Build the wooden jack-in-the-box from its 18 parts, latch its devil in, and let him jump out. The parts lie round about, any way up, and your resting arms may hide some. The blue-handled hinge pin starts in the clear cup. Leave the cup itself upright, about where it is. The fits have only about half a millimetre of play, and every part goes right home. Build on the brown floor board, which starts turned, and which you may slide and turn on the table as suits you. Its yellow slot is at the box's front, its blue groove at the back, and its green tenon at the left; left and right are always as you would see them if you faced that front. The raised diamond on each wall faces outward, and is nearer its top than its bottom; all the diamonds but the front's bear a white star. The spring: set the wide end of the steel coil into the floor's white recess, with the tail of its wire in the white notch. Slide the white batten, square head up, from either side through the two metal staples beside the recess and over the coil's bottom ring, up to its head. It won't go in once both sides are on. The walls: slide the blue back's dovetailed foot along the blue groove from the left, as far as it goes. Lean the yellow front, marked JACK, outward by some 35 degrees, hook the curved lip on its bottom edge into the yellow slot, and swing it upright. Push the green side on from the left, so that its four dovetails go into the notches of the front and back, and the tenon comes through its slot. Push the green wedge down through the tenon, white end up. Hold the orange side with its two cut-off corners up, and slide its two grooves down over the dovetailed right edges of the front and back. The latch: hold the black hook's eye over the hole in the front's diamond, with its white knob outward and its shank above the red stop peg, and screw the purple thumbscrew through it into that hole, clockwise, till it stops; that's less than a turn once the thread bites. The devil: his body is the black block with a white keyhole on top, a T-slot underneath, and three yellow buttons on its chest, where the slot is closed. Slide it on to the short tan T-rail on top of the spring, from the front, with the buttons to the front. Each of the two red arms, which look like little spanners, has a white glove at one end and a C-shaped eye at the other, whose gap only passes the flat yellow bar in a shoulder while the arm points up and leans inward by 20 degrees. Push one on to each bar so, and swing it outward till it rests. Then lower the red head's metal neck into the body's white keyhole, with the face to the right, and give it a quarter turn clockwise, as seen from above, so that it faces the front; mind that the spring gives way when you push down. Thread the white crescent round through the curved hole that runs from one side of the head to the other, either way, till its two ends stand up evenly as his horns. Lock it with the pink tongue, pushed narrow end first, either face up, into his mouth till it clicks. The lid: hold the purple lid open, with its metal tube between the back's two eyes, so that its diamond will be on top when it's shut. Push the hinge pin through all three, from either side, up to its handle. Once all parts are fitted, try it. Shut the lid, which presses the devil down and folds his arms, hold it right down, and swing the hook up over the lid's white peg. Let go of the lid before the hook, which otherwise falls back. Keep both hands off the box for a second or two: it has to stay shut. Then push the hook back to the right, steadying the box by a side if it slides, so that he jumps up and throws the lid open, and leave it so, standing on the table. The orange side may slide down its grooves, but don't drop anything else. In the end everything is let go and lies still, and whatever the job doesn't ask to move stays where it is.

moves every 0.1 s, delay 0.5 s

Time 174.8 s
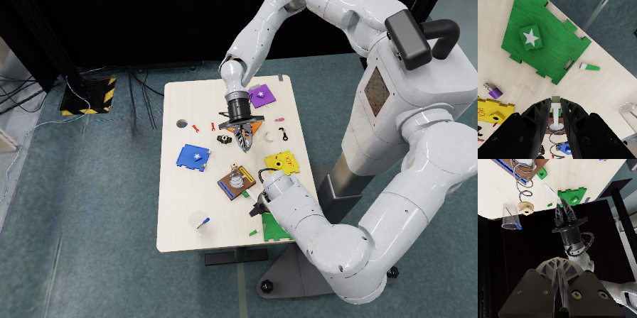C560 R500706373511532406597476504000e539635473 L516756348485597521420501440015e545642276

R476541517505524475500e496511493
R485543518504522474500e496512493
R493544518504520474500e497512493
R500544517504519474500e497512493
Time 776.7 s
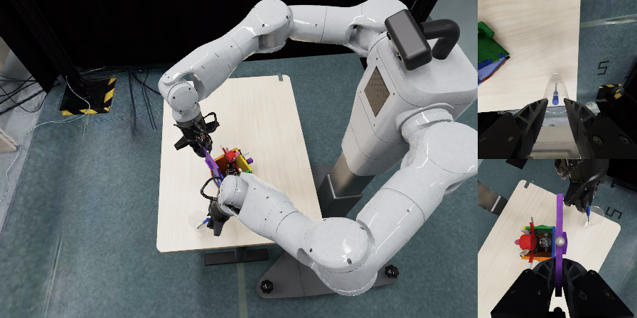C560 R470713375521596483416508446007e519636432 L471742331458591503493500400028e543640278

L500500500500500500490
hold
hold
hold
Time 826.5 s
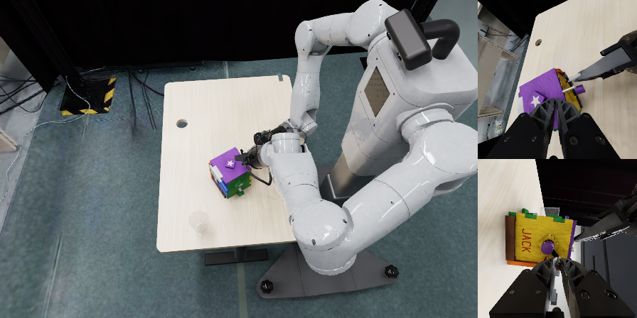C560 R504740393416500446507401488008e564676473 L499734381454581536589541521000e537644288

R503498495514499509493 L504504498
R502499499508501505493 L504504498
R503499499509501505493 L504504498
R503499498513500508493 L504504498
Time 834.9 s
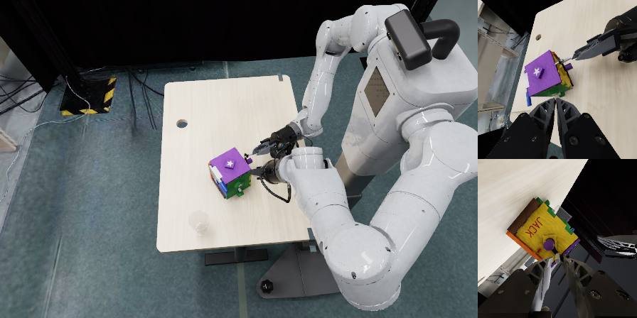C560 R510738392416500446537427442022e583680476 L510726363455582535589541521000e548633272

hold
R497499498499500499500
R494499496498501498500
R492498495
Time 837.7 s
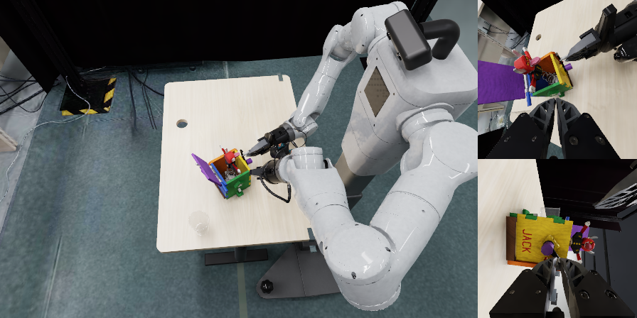C560 R504741393416501447503400493008e590684473 L510726363455582535589541521000e548633272

R499502501491500494493
R499503501487500492493
R499502501491500495493
R499501500497500499493
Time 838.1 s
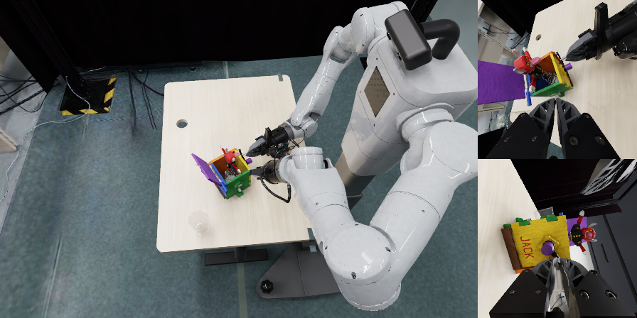C560 R503742394415501447489402517008e591685472 L510726363455582535589541521000e548633272

hold
hold
hold
hold
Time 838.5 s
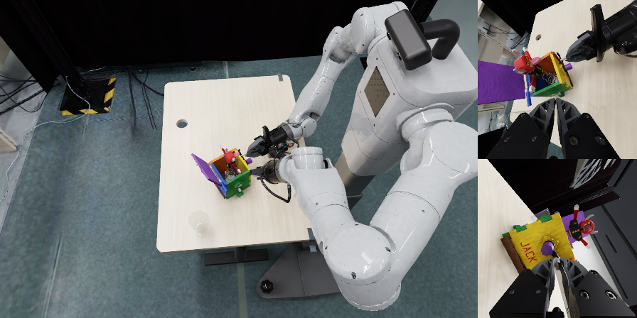C560 R503744394415501447479407531008e590685472 L510726363455582535589541521000e548633272

hold
hold
hold
hold
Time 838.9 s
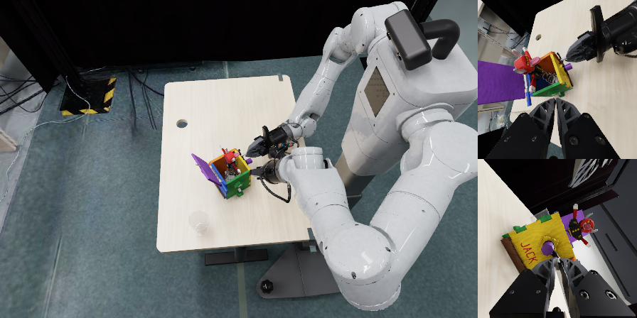C560 R503744395415501447479408533008e590685471 L510726363455582535589541521000e548633272

hold
R500499500500500500515
R500499500500500500515
R500500500500500500511
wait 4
R507501505
R514500509
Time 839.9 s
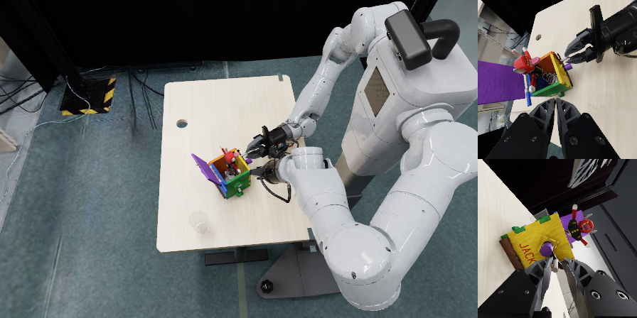C560 R502744394415500447479408533021e590685471 L510726363455582535589541521000e548633272

R516501510
R514501508
R512501506
R508501503
R507501502
R507501503
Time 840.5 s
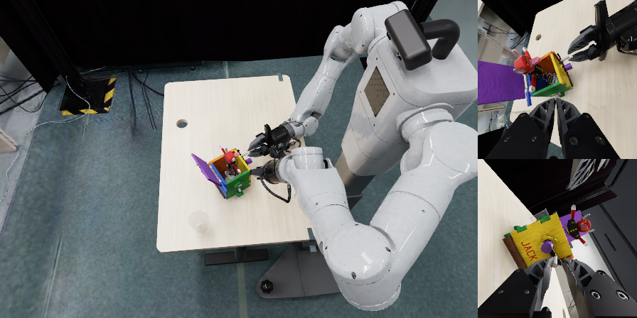C560 R505743397415500447479408533021e591684472 L510726363455582535589541521000e548633272

R507501503
R507501503
R506501502
R507501502
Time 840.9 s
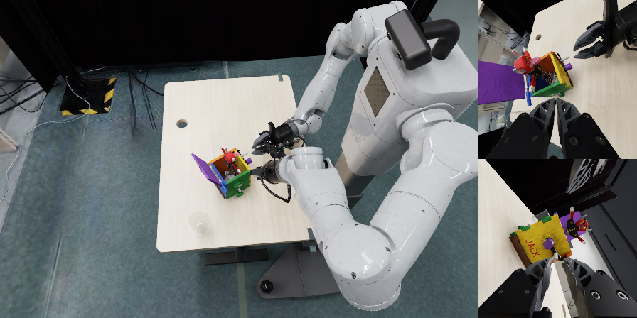C560 R509743399415500447479408533021e593682474 L510726363455582535589541521000e548633272

R506501502
R505501502
R503501501
R502501500
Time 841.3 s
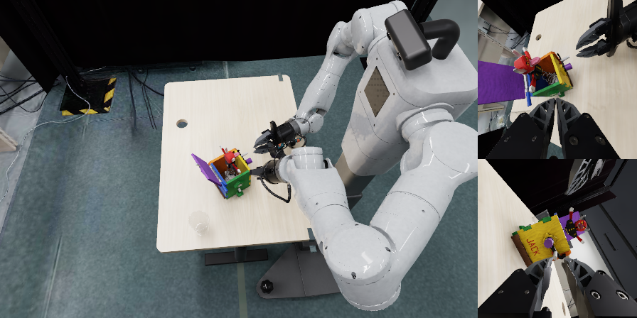C560 R510743400415500447479408533021e594682475 L510726363455582535589541521000e548633272

R502500499
R502500499
R502501500
R502501500
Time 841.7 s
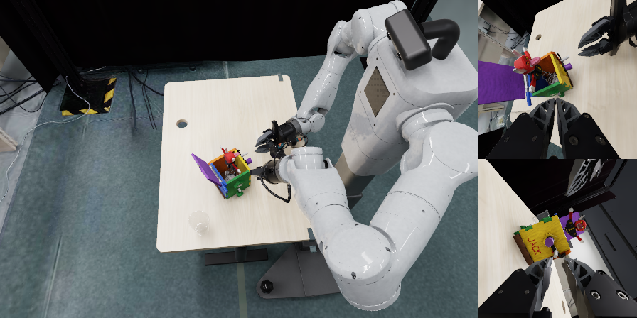C560 R512744401415500447479408533021e594681475 L510726363455582535589541521000e548633272

R502501500
R502501500
R502501500
R502501500
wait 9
R503497502500500500509 L505495494500500500530
R506495503500500500509 L510489488500500500530
R506495504500500500505 L512488487500500500521
R505496504 L511489489
R503497504 L509492491
R501498503 L505496495
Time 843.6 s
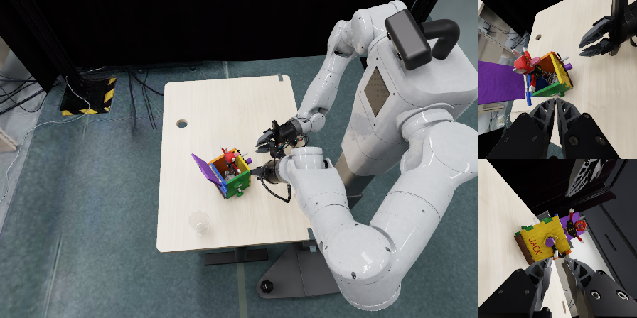C560 R512743401415500447479408533023e594681476 L511725363455582535589541521004e548632272

R501498503 L504497496
R501498503 L505496495
R501498503 L505496495
R500498503 L504497496
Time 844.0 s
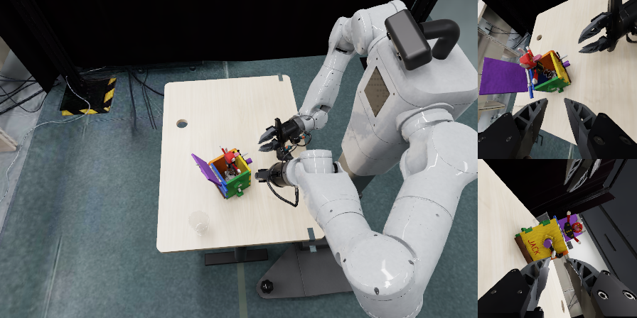C560 R515741402416500446479408533030e595679477 L515721358454582535589541521029e554630267

R500499502 L503497496
R500499502 L503497496
R500498502 L503497497
R500498503 L503498497e502493499
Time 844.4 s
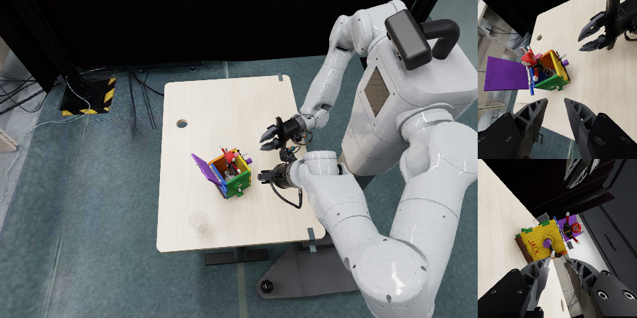C560 R516741402416500446479408533030e595678478 L516719357454582535589541521029e557628265

R499499502 L502499498e500494500
R498500502
R498500501
R498500501
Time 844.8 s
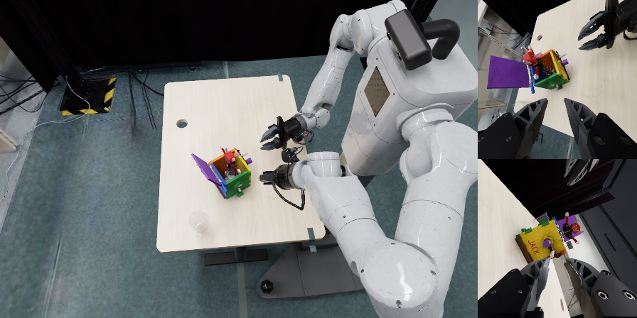C560 R517740403416500446478408533030e595677479 L517718355454582535589541521029e559627263

R498500501
R498500502
R498500502
R498500501
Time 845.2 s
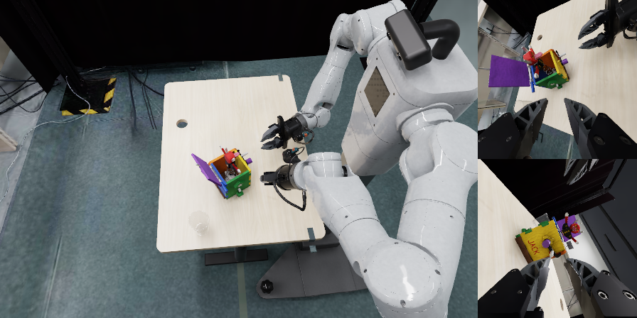C560 R517740403416500446478408533030e595677479 L518717354454582535589541521029e560626263

R498500501
R498500501
R498500501
R498500501
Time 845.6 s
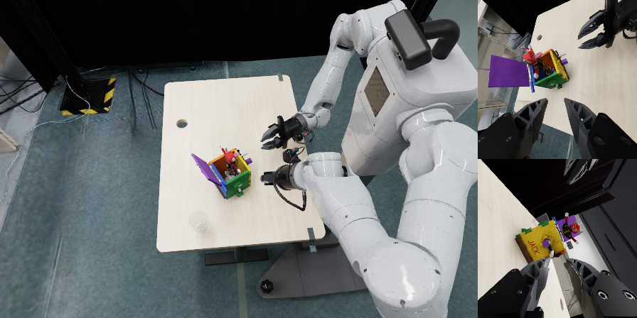C560 R517740403416500446478408533030e595677479 L518717354454582535589541521029e560626263

hold
hold
hold
hold
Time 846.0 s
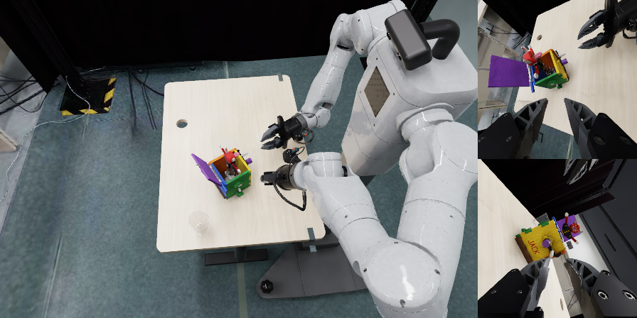C560 R517740403416500446479408533030e595677479 L518717355454582535589541521029e560626263

hold
hold
hold
hold
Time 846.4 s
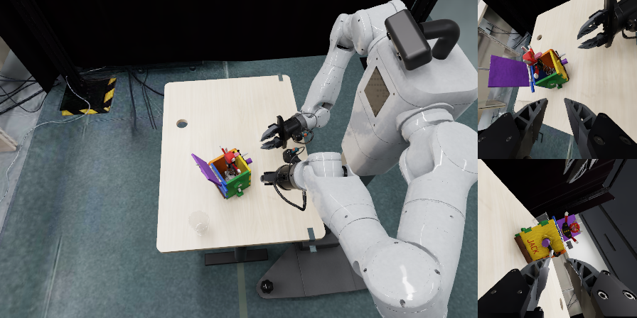C560 R516740403416500446479408533030e595677479 L518717355454582535589541521029e560626263

hold
hold
hold
hold
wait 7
done
